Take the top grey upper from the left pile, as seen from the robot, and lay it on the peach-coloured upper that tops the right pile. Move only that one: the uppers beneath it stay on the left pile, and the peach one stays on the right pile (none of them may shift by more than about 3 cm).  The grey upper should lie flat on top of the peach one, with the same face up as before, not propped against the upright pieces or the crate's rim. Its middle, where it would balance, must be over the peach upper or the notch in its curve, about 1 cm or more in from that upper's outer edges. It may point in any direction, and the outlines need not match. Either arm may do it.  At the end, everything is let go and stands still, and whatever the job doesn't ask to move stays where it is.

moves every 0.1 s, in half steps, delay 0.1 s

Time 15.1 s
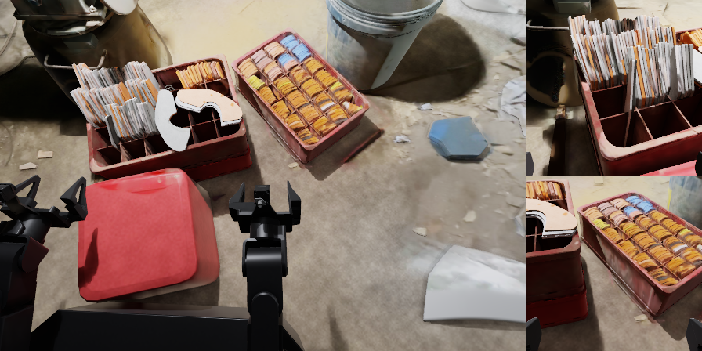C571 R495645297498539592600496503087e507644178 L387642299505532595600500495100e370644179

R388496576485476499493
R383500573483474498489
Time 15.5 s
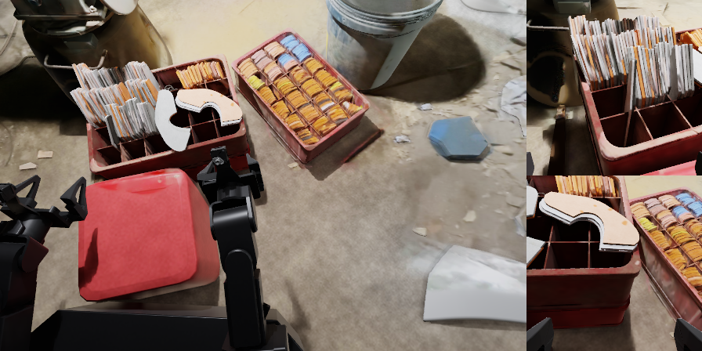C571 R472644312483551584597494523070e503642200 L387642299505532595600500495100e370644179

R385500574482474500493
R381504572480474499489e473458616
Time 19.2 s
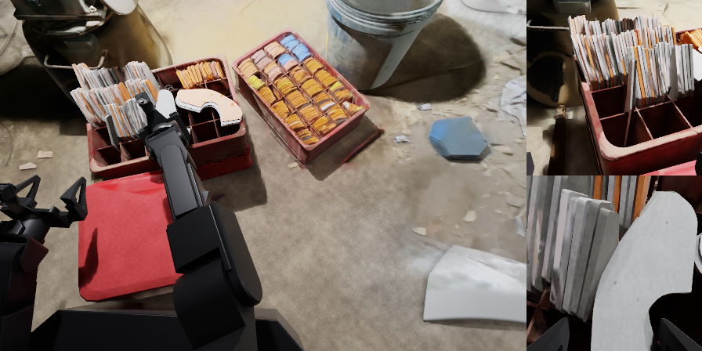C571 R429665341461568562586502551055e487616247 L387642299505532595600500495100e370644179

hold
hold
R500498500
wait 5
R500498500500500500495
R500498500500500500495
R500498500500500500492
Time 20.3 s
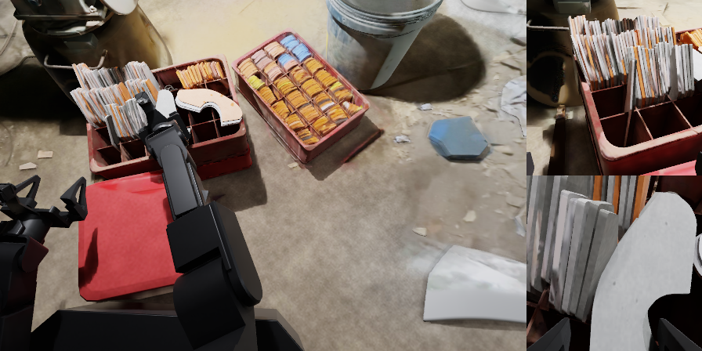C571 R429665341461568562586502551052e487616247 L387642299505532595600500495100e370644179

R498498499500500500492
R498498499500500500492
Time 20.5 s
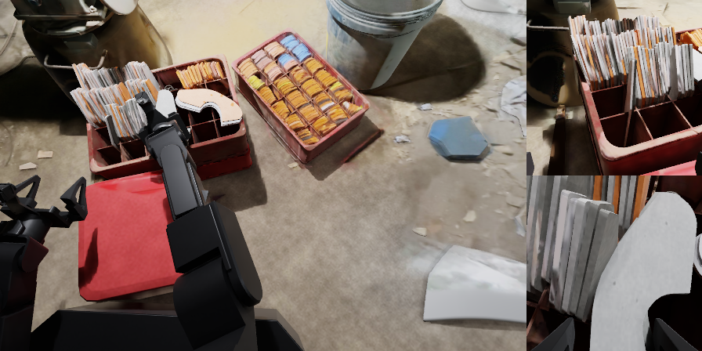C571 R429665341461568562586502551046e487616247 L387642299505532595600500495100e370644179

R500500500500500500493
R500502500500500500495
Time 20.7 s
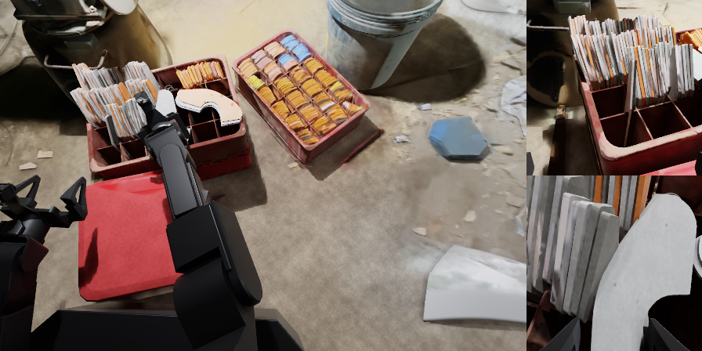C571 R428665341461568562586502551040e487616247 L387642299505532595600500495100e370644179

hold
hold
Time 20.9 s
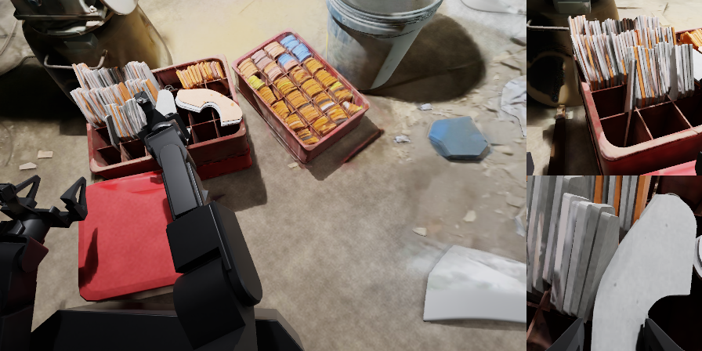C571 R428665341461568562586502551037e487616247 L387642299505532595600500495100e370644179

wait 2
R501500498500500500495
R500500500500500500495
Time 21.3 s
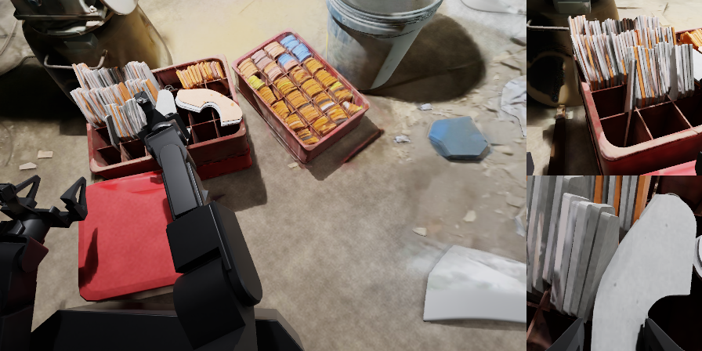C571 R428665341461568562586502551036e487616247 L387642299505532595600500495100e370644179

R500500500500500500492
R500502500500500500492
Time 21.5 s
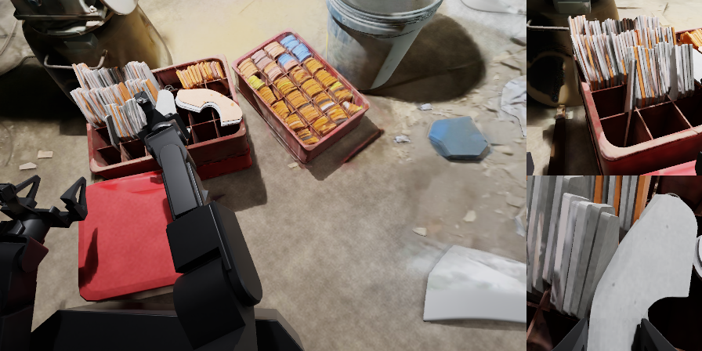C571 R428665341461568562586502551032e487616247 L387642299505532595600500495100e370644179

R500500500500500500495
R500500500500500500495
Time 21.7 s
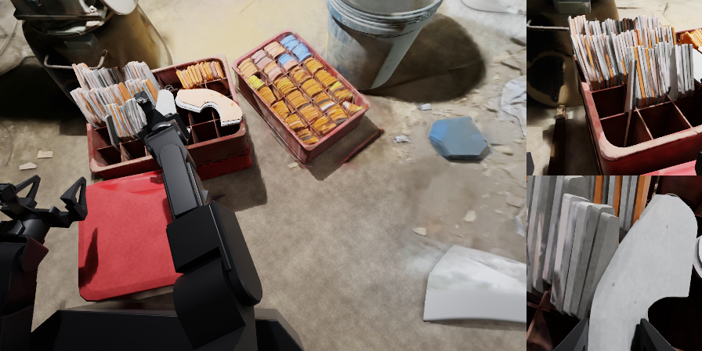C571 R428665341461568562586502551031e487616247 L387642299505532595600500495100e370644179

R500500500500500500506
hold
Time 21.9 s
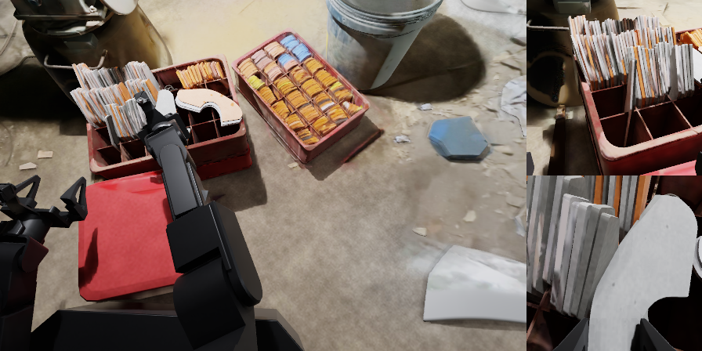C571 R428665341461568562586502551031e487616247 L387642299505532595600500495100e370644179

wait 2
R501494498
R501486498
R509474504
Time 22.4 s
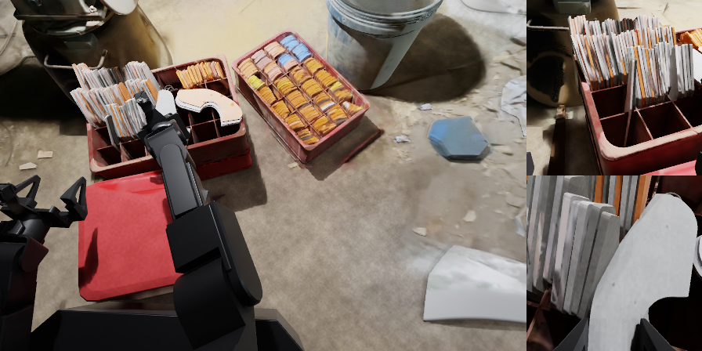C571 R428664341462569562586502552031e487616247 L387642299505532595600500495100e370644179

R523466512
R555470521502504501500
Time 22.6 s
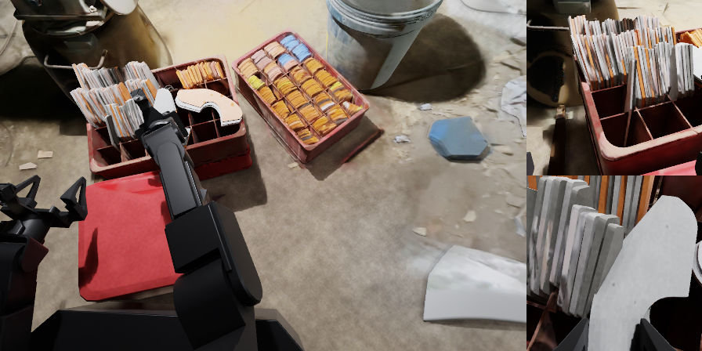C571 R428662341461569561585501552031e488616247 L387642299505532595600500495100e370644179

R577472530502508501500
R581474534502508501500e551482514
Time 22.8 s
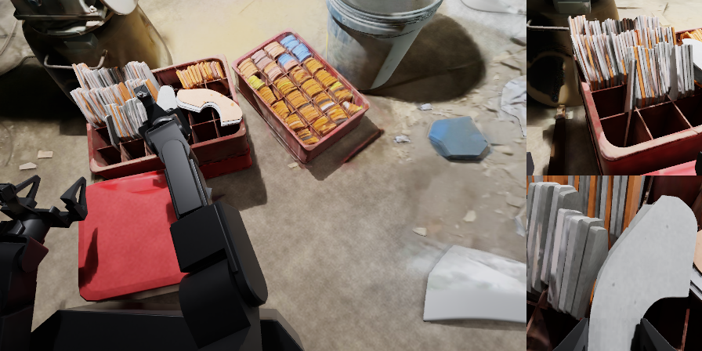C571 R433661342462569561586501552031e491616247 L387642299505532595600500495100e370644179

R578476537502508501500e546474519
R577484539502506496500
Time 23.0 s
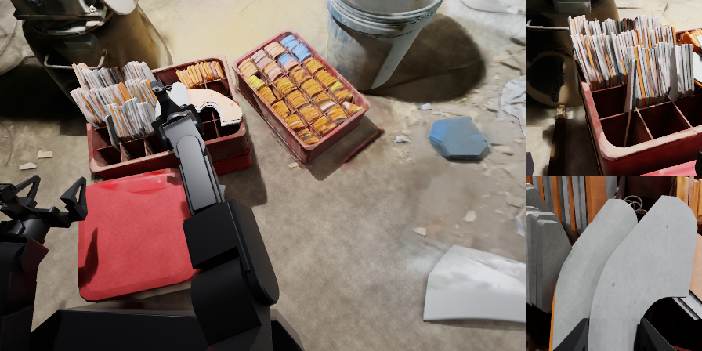C571 R442658346464569563587502549031e496614248 L387642299505532595600500495100e370644179

R572496531500508500500
R568516525498508499500
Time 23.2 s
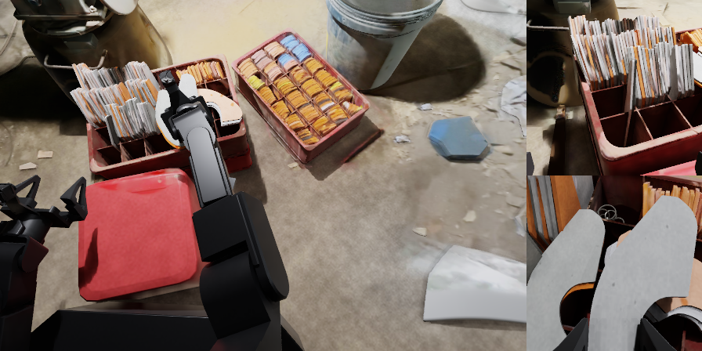C571 R446657349464568564588501548031e498613249 L387642299505532595600500495100e370644179

R563524518497506501500
R555522516496506500500
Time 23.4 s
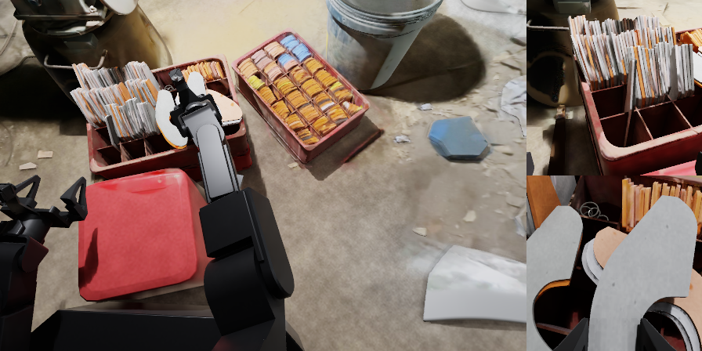C571 R450659350465568564588501547031e500611250 L387642299505532595600500495100e370644179

R547512517497506501500
R538508514497506501500
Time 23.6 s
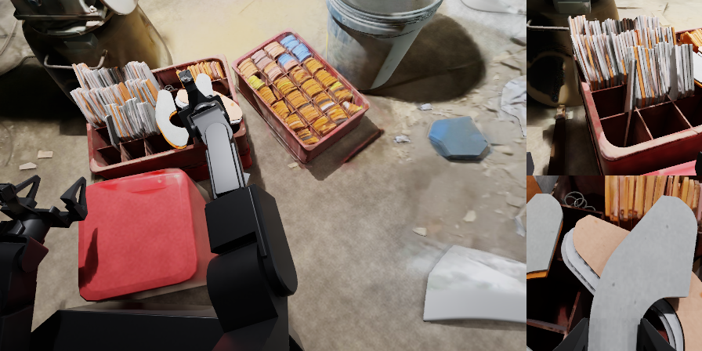C571 R454661351466569564589501546031e501610251 L387642299505532595600500495100e370644179

R534506513497506501500
R530504511
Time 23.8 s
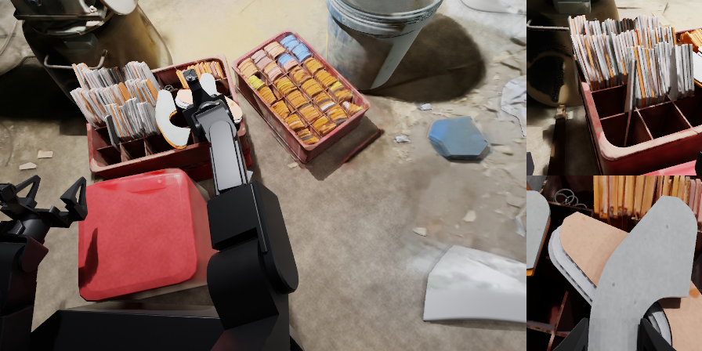C571 R456662352467569564589501546031e501608252 L387642299505532595600500495100e370644179

R529502510
R527504509
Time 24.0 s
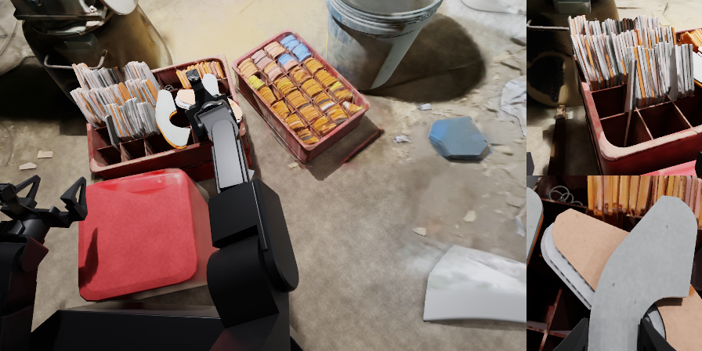C571 R457662352467570564589501545031e501608253 L387642299505532595600500495100e370644179

R524506510
R523510507
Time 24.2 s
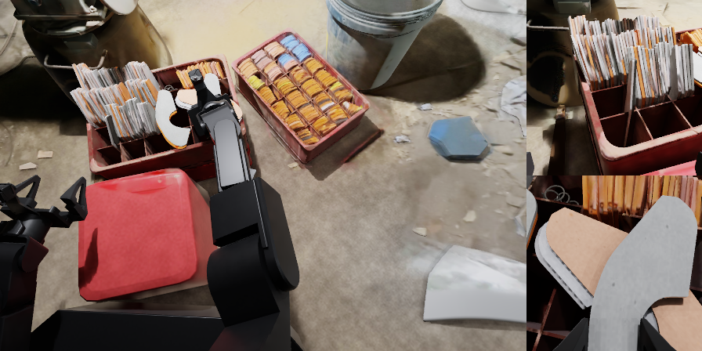C571 R458663353467569564589501545031e501607253 L387642299505532595600500495100e370644179

R520508505
R513502504
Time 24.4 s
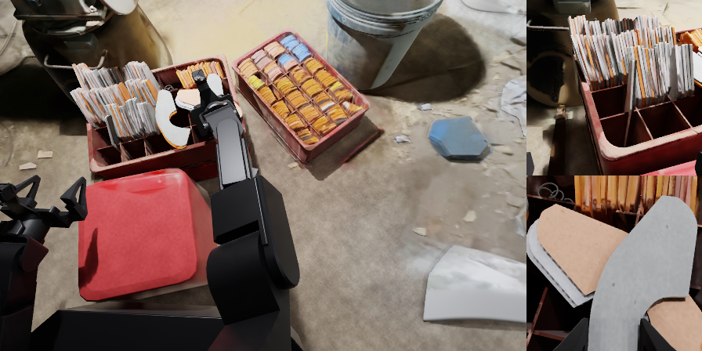C571 R459664353467570564589501545031e501606254 L387642299505532595600500495100e370644179

R509498504
R509496504
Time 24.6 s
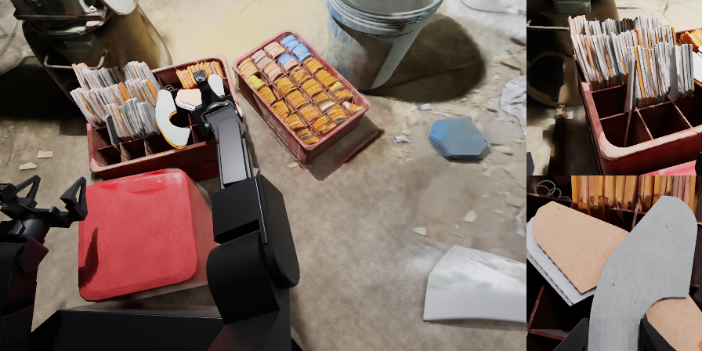C571 R460664353467570564590502544031e501606254 L387642299505532595600500495100e370644179

R507496504
R507496504
R507496504
R507498504
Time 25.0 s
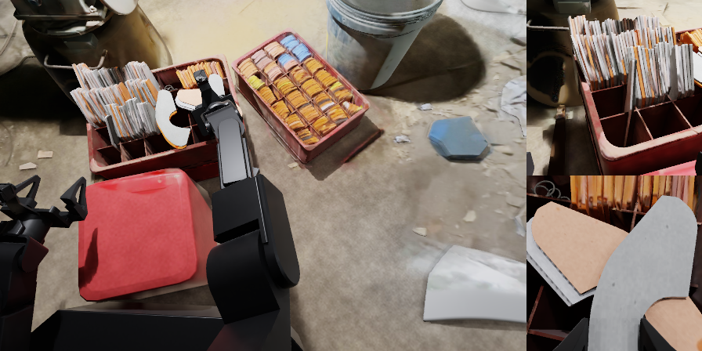C571 R460664354467570564590502544031e501606254 L387642299505532595600500495100e370644179

R506500501
R506500501
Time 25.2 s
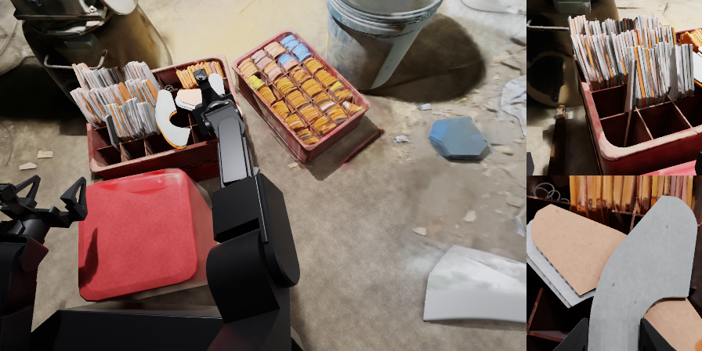C571 R460664354467570564590502544031e502605254 L387642299505532595600500495100e370644179

hold
hold
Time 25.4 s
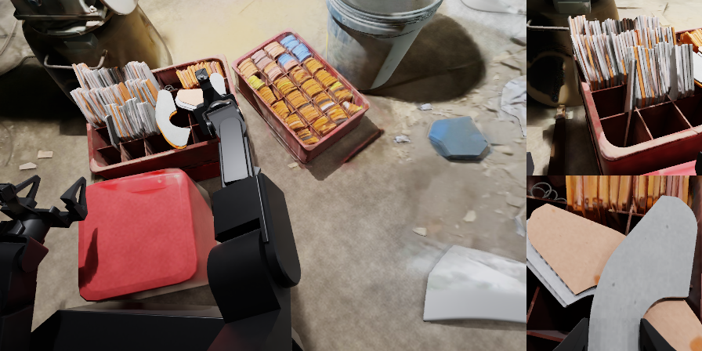C571 R461664354467570564590502544031e502605254 L387642299505532595600500495100e370644179

hold
hold
R498500499500500500518
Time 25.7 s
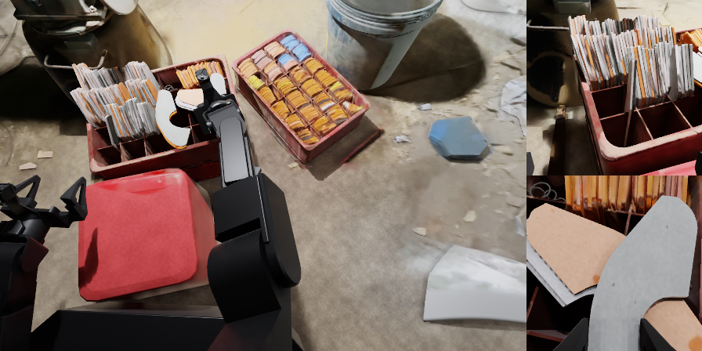C571 R461664354467570564590502544031e502605254 L387642299505532595600500495100e370644179

R498500499500500500518
R498502499500500500512
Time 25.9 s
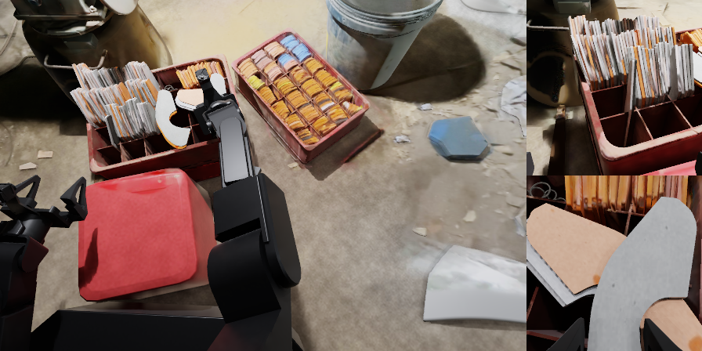C571 R461664354467570564590502544041e502605254 L387642299505532595600500495100e370644179

hold
hold
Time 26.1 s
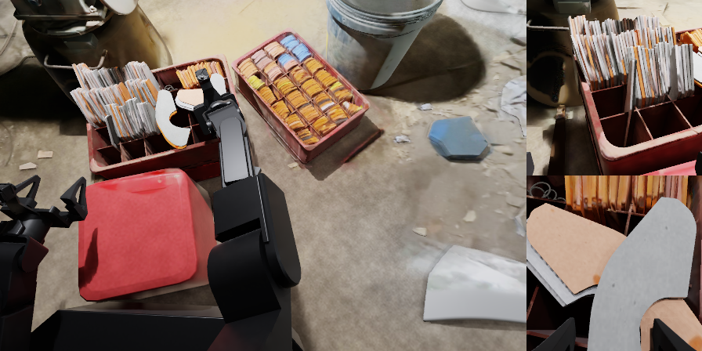C571 R461664354467570564590502544047e502605254 L387642299505532595600500495100e370644179

hold
R498490499
R498482499
R501452494
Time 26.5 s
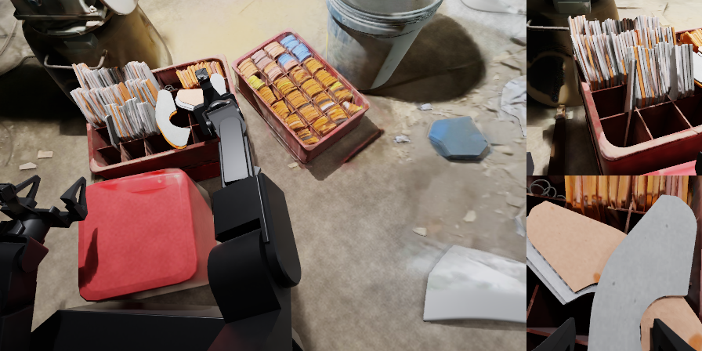C571 R461663354468570563590501544047e502606254 L387642299505532595600500495100e370644179

R506440483
R513426469505500503500
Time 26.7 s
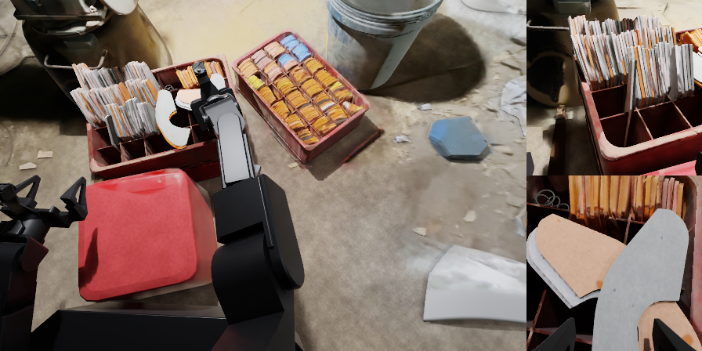C571 R461658353469571563590501544047e504607252 L387642299505532595600500495100e370644179

R515418456505500503500
R512424459507498504500
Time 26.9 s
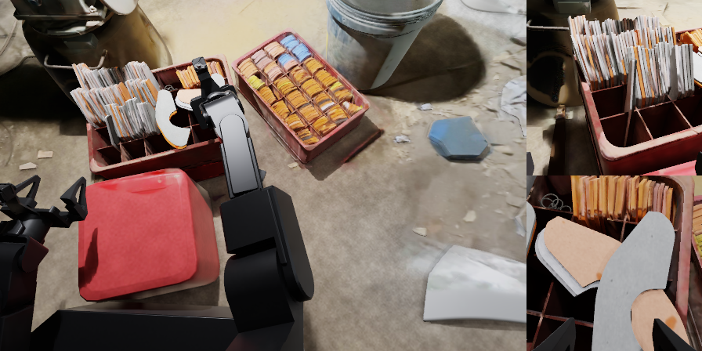C571 R464649349469572562590501543047e509612247 L387642299505532595600500495100e370644179

R509440464507498504500
R504470478
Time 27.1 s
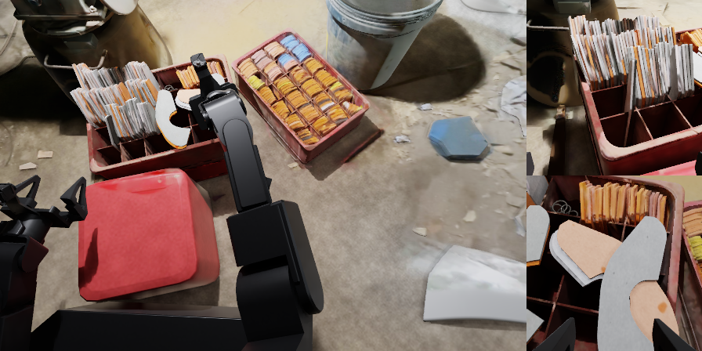C571 R465644347468571563590501543047e512614245 L387642299505532595600500495100e370644179

R500496487
R500512491
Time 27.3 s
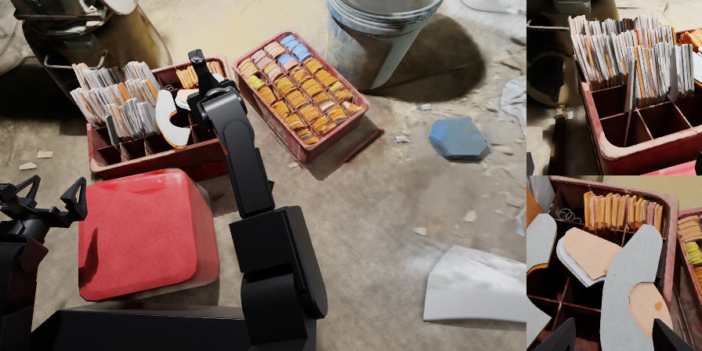C571 R465640345468569565590501544047e513615244 L387642299505532595600500495100e370644179

R502514492
R502514492
R502514492
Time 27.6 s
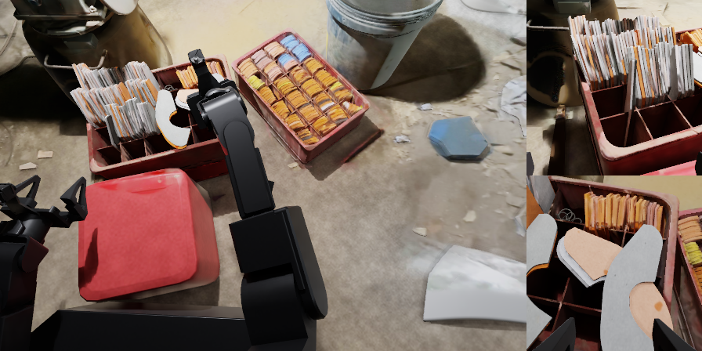C571 R465640345468569565590501544047e513615243 L387642299505532595600500495100e370644179

R501512494
R501504498
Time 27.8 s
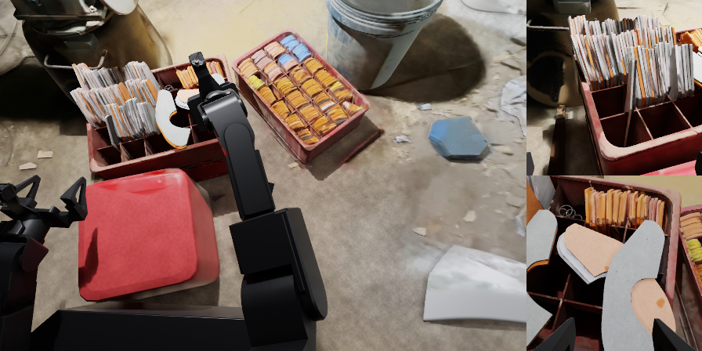C571 R465642345468570564590501544047e513616243 L387642299505532595600500495100e370644179

hold
hold
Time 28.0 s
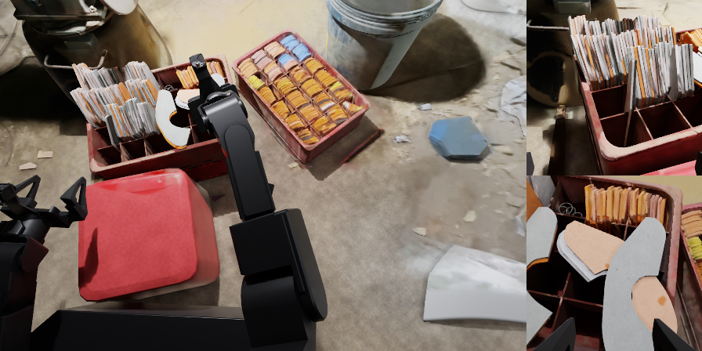C571 R465642344468570564590502544047e513616243 L387642299505532595600500495100e370644179

hold
hold
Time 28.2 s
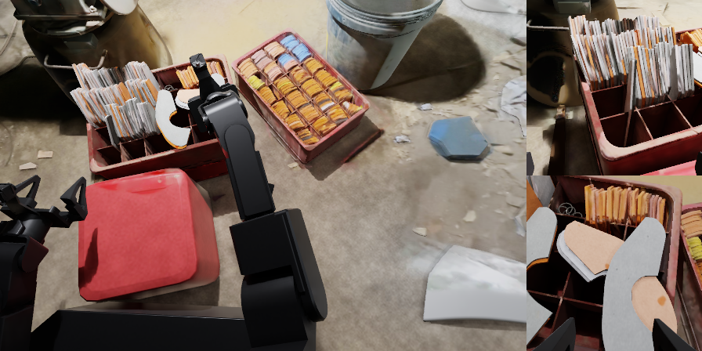C571 R465642344468570564590502544047e513616243 L387642299505532595600500495100e370644179

hold
hold
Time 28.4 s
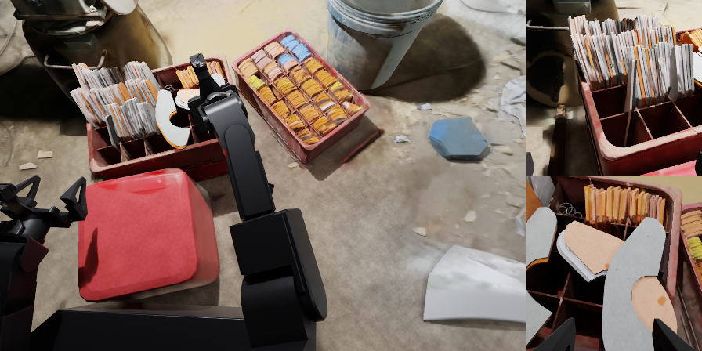C571 R465642344468570564590502544047e513616243 L387642299505532595600500495100e370644179

hold
hold
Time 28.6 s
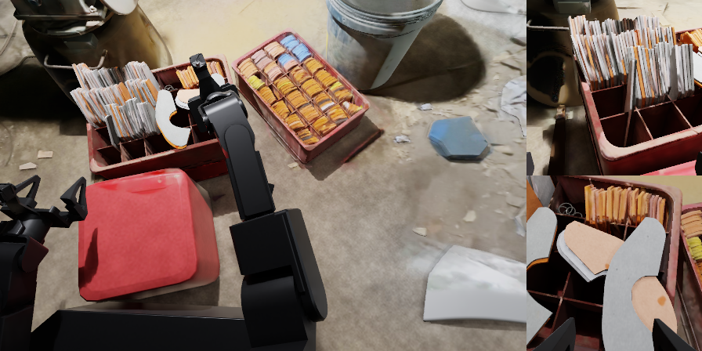C571 R465642344468570564590502544047e513616243 L387642299505532595600500495100e370644179

hold
hold
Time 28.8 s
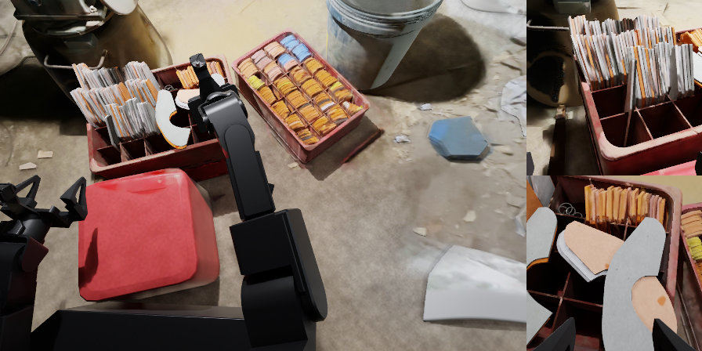C571 R465642344468570564590502544047e513616243 L387642299505532595600500495100e370644179

hold
hold
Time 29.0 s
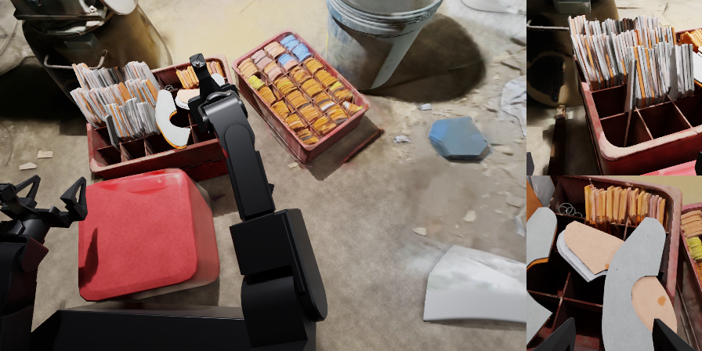C571 R465642344468570564590502544047e513616243 L387642299505532595600500495100e370644179

done
